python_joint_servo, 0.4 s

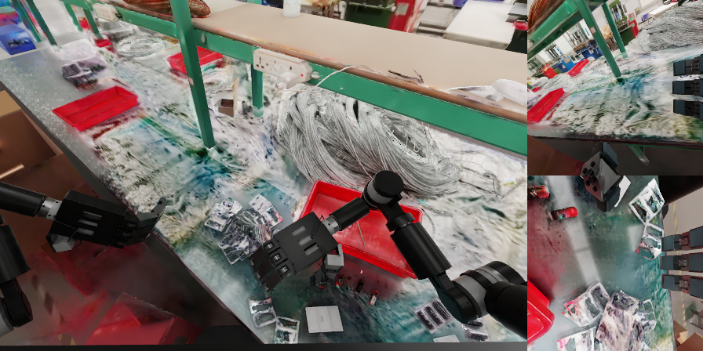R joints 127 -71 -104 -69 -79 -99 95, 308 -83 92, 9 -6 -99, -14 -99 5, 95, tips -112 -47 142, -145 -155 136, -119 -175 136, -94 -195 128. L joints -87 -55 -149 113 -93 -132 -48, 464 420 197, 89 31 -35, 31 -95 -5, 114, tips -111 41 144, -161 174 130, -136 197 129, -109 215 122. Torso joints 28. Base. Camera 41 -2 768, 70 1 -72, 0 -100 -1
right.servo_j([2.211, -1.241, -1.815, -1.197, -1.386, -1.721, 1.658])
right.gripper.move(0.095)
right.move_thumb(-0.112, -0.047, 0.142)
right.move_index(-0.145, -0.155, 0.136)
right.move_middle(-0.119, -0.175, 0.136)
right.move_ring(-0.094, -0.195, 0.128)
left.servo_j([-1.510, -0.952, -2.602, 1.973, -1.629, -2.297, -0.843])
left.gripper.move(0.114)
left.move_thumb(-0.111, 0.041, 0.144)
left.move_index(-0.161, 0.174, 0.130)
left.move_middle(-0.136, 0.197, 0.129)
left.move_ring(-0.109, 0.215, 0.122)
torso.move(0.028)
base.move(0.000, 0.000, 0.000)

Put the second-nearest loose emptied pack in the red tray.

right.servo_j([2.319, -1.435, -1.971, -0.988, -1.473, -1.692, 1.533])
right.gripper.move(0.089)
right.move_thumb(-0.112, -0.048, 0.141)
right.move_index(-0.141, -0.150, 0.137)
right.move_middle(-0.115, -0.169, 0.137)
right.move_ring(-0.090, -0.190, 0.129)
base.move(0.000, 0.000, 0.002)
